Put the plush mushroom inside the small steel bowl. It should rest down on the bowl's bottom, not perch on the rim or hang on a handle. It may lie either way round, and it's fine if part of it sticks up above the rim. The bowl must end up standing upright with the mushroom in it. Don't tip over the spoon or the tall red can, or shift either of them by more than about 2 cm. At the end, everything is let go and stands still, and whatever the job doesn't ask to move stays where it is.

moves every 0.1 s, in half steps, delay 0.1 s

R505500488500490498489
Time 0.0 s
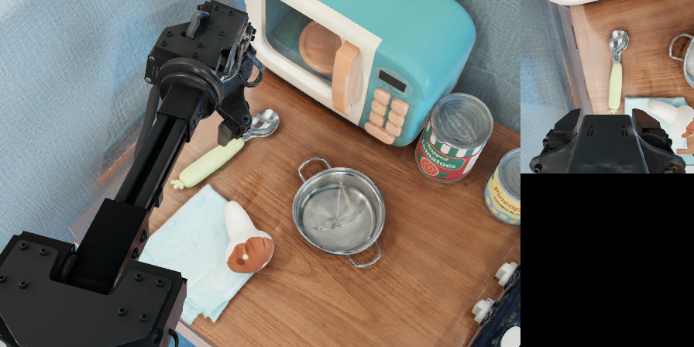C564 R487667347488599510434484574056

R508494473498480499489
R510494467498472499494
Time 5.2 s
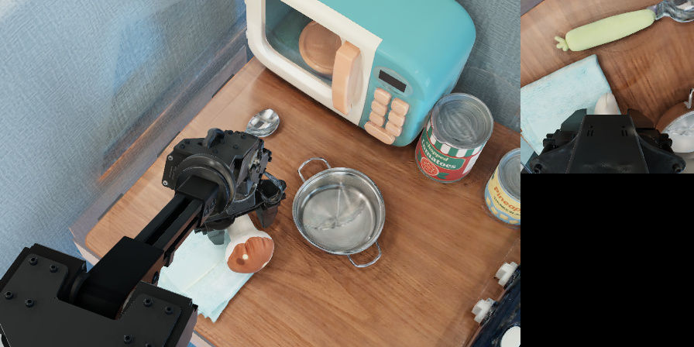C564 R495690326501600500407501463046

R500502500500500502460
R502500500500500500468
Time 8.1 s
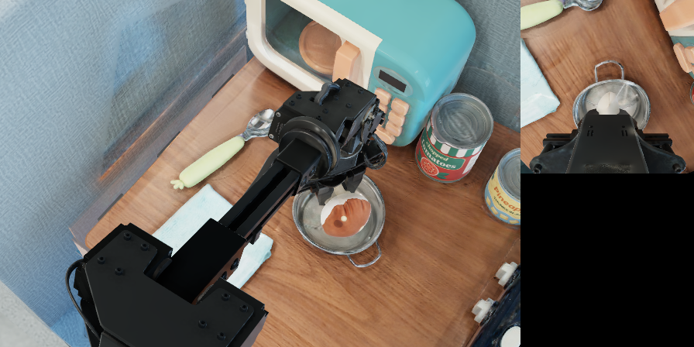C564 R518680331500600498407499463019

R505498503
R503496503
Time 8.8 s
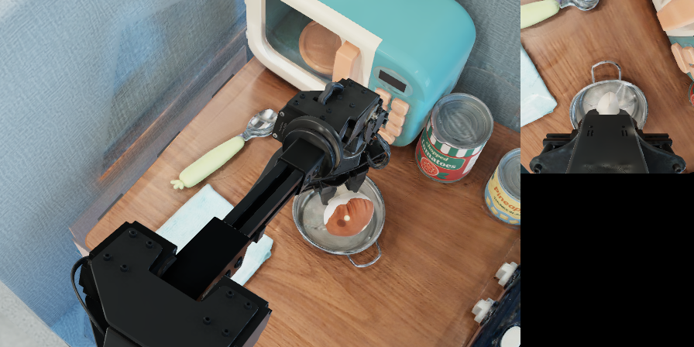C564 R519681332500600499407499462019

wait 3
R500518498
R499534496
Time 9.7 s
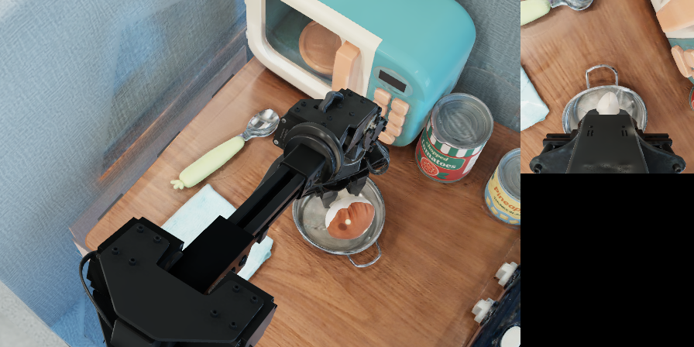C564 R520685333501600501407501462019

R497524497
R497524497
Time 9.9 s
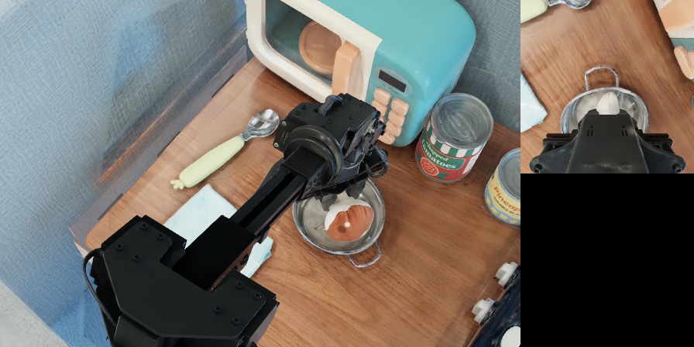C564 R520687333501600501407502462019

R495522497
R497522495
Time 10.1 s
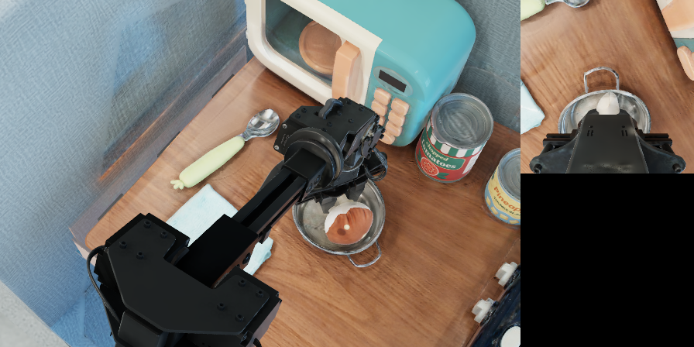C564 R520688333501600501407501462019

R497518497
R495512497
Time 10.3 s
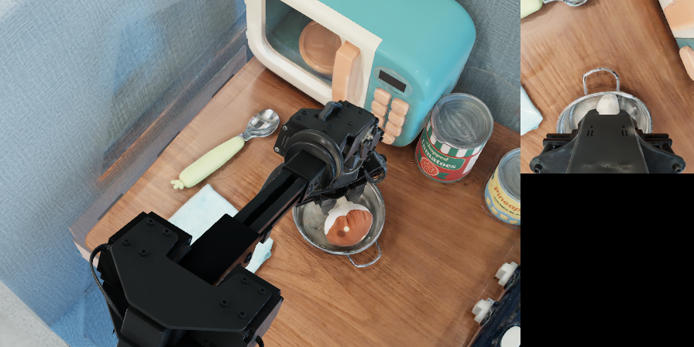C564 R520689333501600501407501462019

R495508497
R495508497
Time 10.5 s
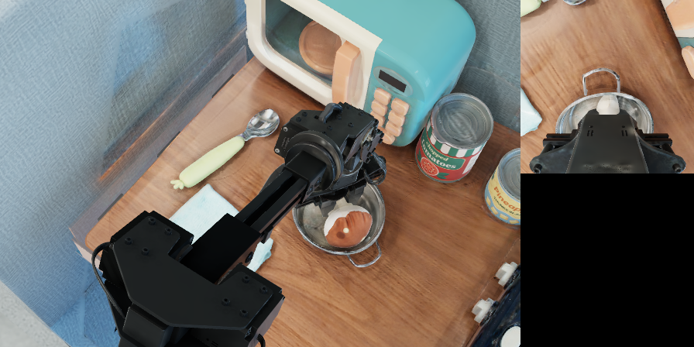C564 R520690332501600500407501462019

R497506497
R495506497
R497504497
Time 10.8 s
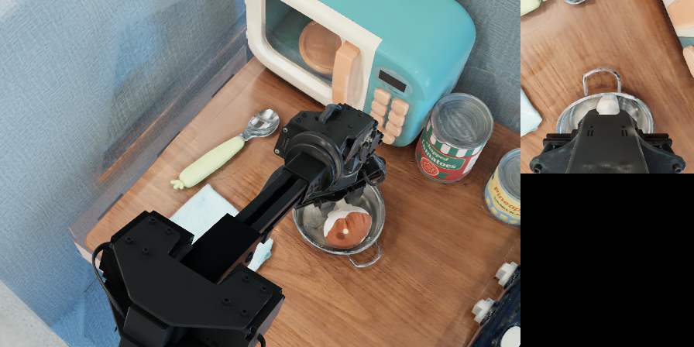C564 R520690332501600500407501462019

hold
hold
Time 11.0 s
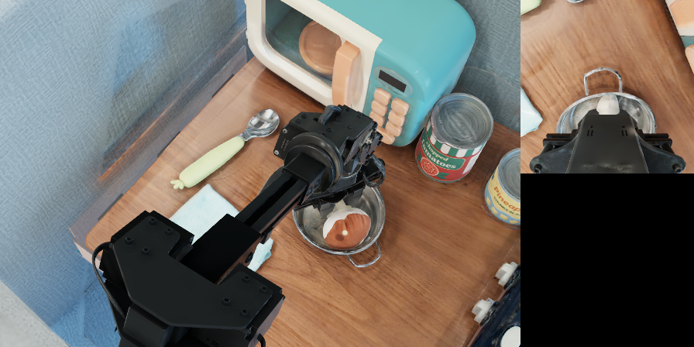C564 R520691332501600500407501462019

hold
R500502500500500500516
R500502500500500500516
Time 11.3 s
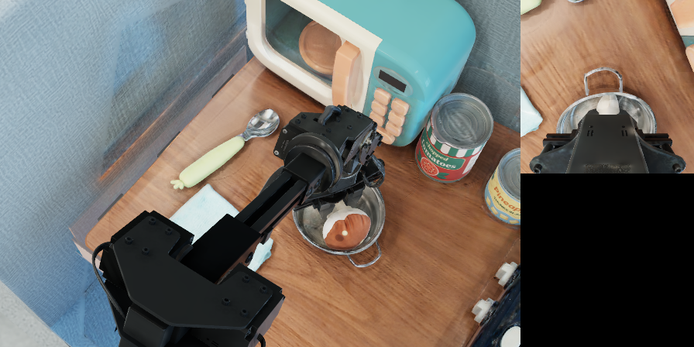C564 R520691332501600500407501462022

R500500500500500500509
hold
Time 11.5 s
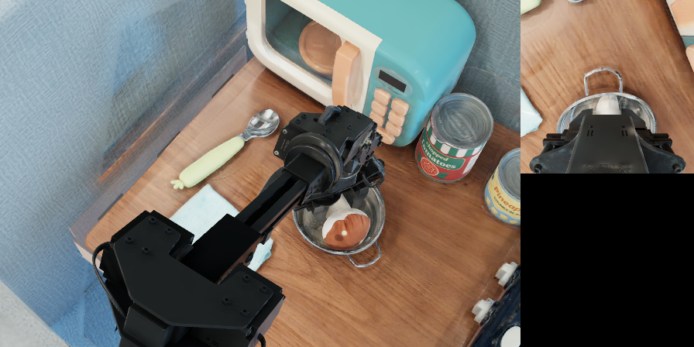C564 R520691332501600500407501462034

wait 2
R503478505
R507456511
R506440509
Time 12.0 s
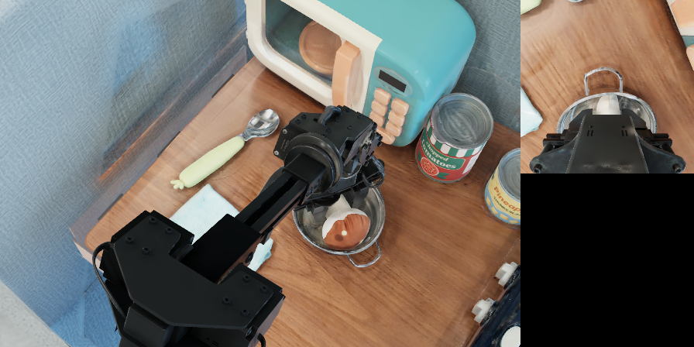C564 R519690332500600499407500462034

R504432507
R500414502
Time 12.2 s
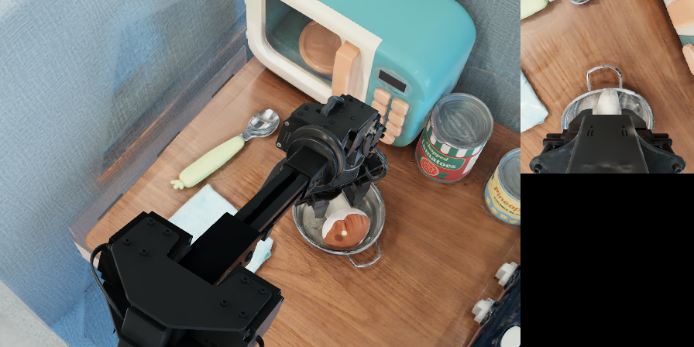C564 R519686332499600497407498462034

R500400498
R500430500
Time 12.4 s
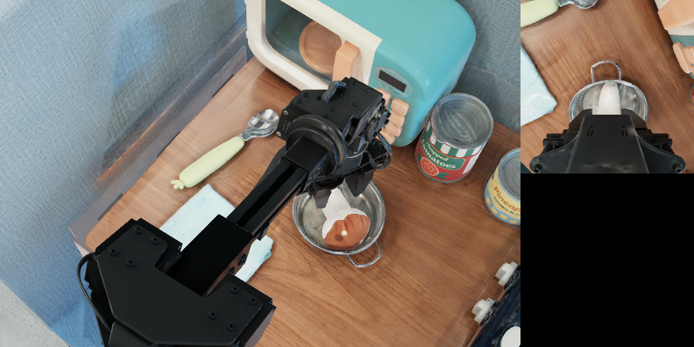C564 R519679332499600497407497463034

R502468501
R500490500
